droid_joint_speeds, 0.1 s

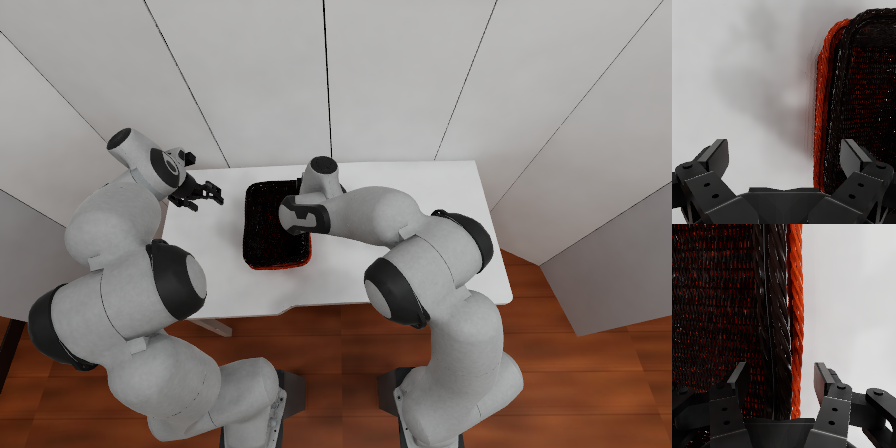R joints 25 26 7 -117 17 147 -32, 513 103 105, -2 24 -97, 8 -97 -24, 50. L joints 16 9 4 -119 -18 122 -18, 530 395 217, 1 -27 -96, 7 -96 27, 85. Camera 8 -12 1117, 44 1 -90, -1 -100 -2

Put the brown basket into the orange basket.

[-0.05, -0.25, 0.00, -0.03, -0.01, -0.21, 0.00, 0.33, 0.00, 0.00, 0.00, 0.00, 0.00, 0.00, 0.00, 0.00]
